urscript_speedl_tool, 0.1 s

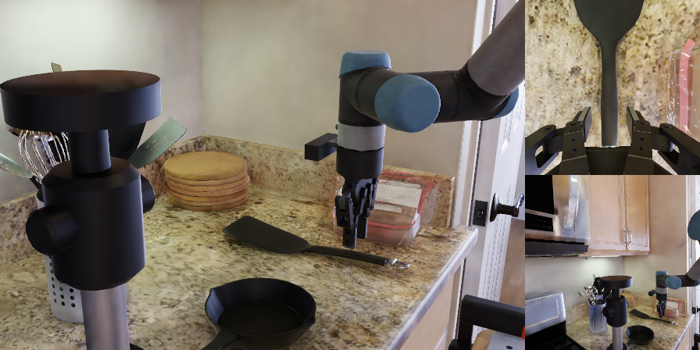R 157 410 918, 0 100 -1, 50 1 86, 40. Camera 465, 0 32 95, 100 0 0

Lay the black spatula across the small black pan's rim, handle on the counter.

speedl(in_tool([-0.003, -0.003, 0.008, 0.00, 0.00, 0.00]), a=5)
rq_move(135)
